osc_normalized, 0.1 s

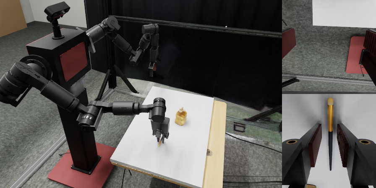R 588 -65 18, 0 27 -96, -100 0 0, 23. L 364 470 149, -3 1 -100, 2 -100 -1, 86. Camera 783 -943 960, -28 77 -56, 94 34 0

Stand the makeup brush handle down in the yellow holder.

[-0.001, -0.004, -0.006, 0.000, 0.000, 0.000, 1.00, 0.000, 0.000, 0.000, 0.000, 0.000, 0.000, -1.00]
